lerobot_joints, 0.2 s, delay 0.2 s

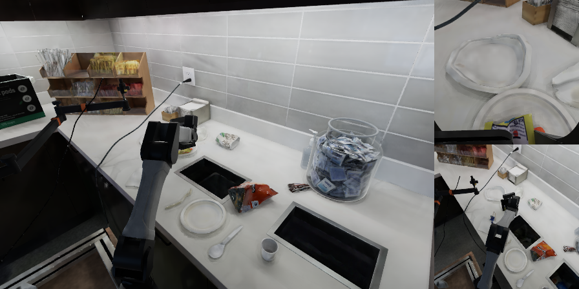R joints 38 146 117 -6 -36 -21, 454 460 22, 16 87 -47, 98 -20 -3, 67. Camera -54 -352 575, 60 63 -49, 72 -69 -2
{"j1.pos": 37.6, "j2.pos": 146.2, "j3.pos": 117.3, "j4.pos": -6.1, "j5.pos": -36.0, "j6.pos": -20.5, "grip.pos": 90}

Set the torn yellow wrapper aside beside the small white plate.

{"j1.pos": 37.5, "j2.pos": 146.5, "j3.pos": 117.0, "j4.pos": -5.2, "j5.pos": -36.2, "j6.pos": -20.6, "grip.pos": 92}
